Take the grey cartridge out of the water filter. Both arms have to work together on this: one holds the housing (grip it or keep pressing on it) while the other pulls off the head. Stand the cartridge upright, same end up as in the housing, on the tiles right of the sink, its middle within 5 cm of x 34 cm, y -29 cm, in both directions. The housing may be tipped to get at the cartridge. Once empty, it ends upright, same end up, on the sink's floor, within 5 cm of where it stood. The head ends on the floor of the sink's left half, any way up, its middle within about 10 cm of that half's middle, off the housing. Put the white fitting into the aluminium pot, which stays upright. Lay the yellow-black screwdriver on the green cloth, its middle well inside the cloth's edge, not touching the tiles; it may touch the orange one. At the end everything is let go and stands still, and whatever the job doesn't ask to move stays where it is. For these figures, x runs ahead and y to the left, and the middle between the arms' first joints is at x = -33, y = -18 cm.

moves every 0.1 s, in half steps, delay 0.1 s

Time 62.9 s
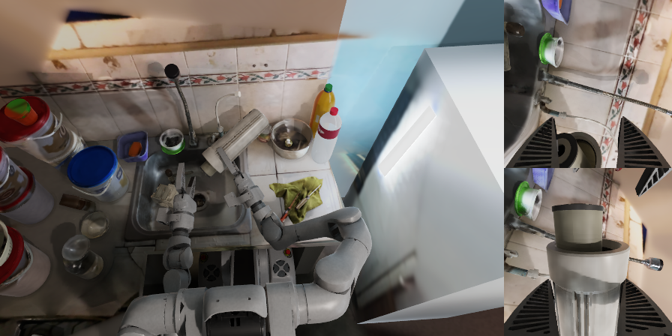C559 R464754425447474581486409461106e578742332 L431759405497501600478402501096e425766234

R494474496510500495490
R492468495508498499490
R490466497508498499490
R490468495510498497490
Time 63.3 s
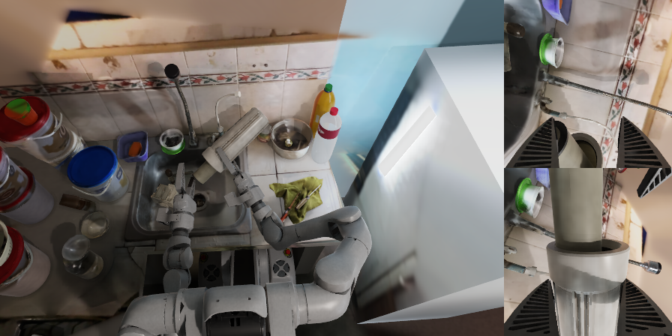C559 R464753424447474581482410459106e578741332 L431759405497502600478402501097e425766234

R490468495510498497490e504500496
R490470497508496499490e504502494
R496482498
R496486498
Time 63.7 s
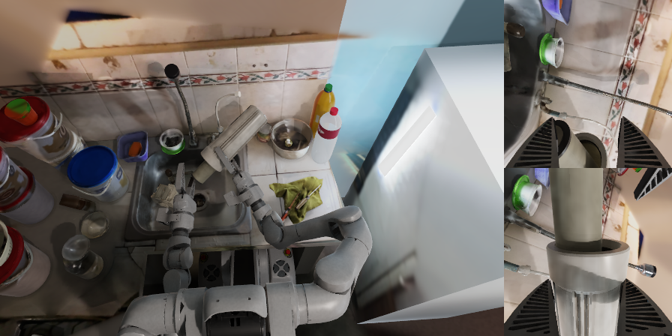C559 R463751424446473579480412456106e578741332 L431759405497502600478402501097e425766234

R494482498
R494482498
R496484498
R498488500
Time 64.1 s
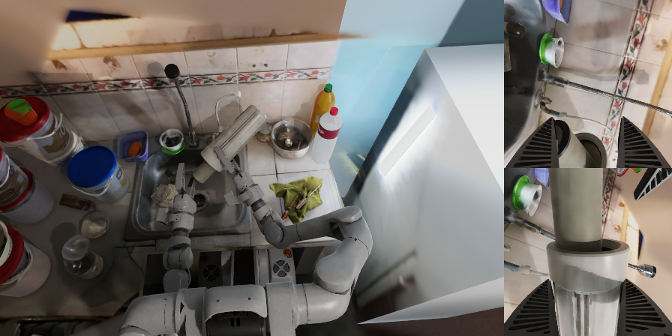C559 R463751424445472579481412456106e579741332 L431759405497502600478402501097e425766234

R498490500
R498492500
R498496500
hold
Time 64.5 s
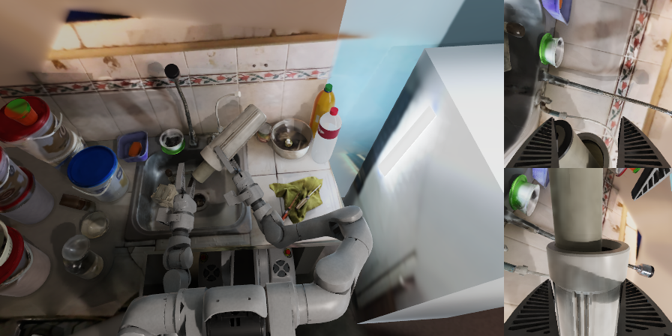C559 R463750424445471579481413455106e579741332 L431759405497502600478402501097e425766234

hold
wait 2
R500500500496500506490
R500500500491500511490 L498500500
R502510498483500519490 L496498498498500502500
